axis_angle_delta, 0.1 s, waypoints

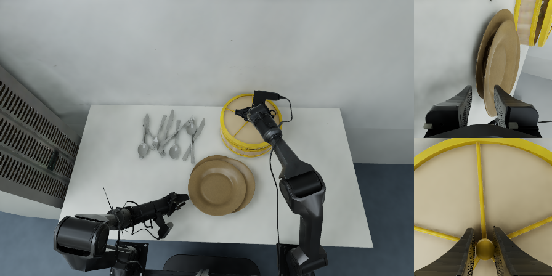R 527 -162 134, 51 -6 -86, -17 -99 -3, 15. L 194 107 64, 37 -77 -52, 32 -42 85, 31. Camera 12 -1 990, 43 2 -90, 1 -100 -2

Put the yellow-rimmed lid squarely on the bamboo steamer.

right position: 0.2 -0.3 -1.7; rotation: -0.50 0.84 0.19 1.5; gripper: 0.0
left position: 0.0 0.0 0.0; rotation: -0.18 0.41 0.90 0.6; gripper: 3.0
